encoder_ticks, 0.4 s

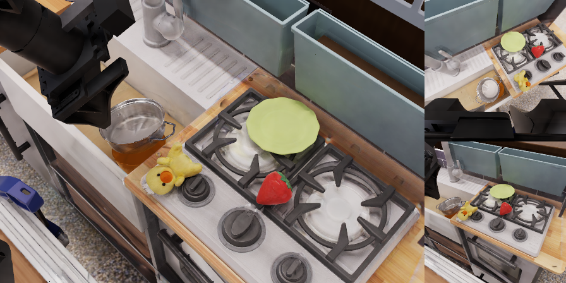R joints 36 78 50 -45 32 60, 243 106 77, 51 -28 -82, -48 -88 1, 58. Camera 56 -281 598, 40 39 -83, 70 -71 0
2455,2940,2622,1533,2407,2725,58

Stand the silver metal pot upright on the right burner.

2381,3083,2487,1823,2392,2667,21
